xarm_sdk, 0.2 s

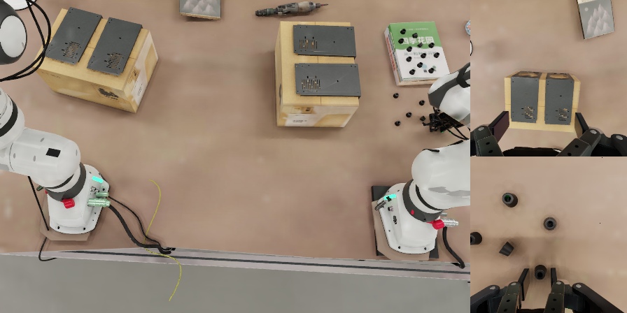R 276 -665 16, 0 0 -100, 2 -100 0, 32. L 563 460 484, -6 0 -100, -18 -98 1, 88. Camera -278 22 1205, 33 1 -94, 5 -100 1
right.set_servo_cartesian([275.9, -665.1, 16.0, 180.0, 0.0, 1.1])
right.set_gripper_position(315)
left.set_servo_cartesian([563.2, 460.2, 484.0, 179.6, 3.5, -10.4])
left.set_gripper_position(850)

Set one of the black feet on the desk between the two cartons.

right.set_servo_cartesian([280.8, -665.8, 16.1, 180.0, 0.0, 1.2])
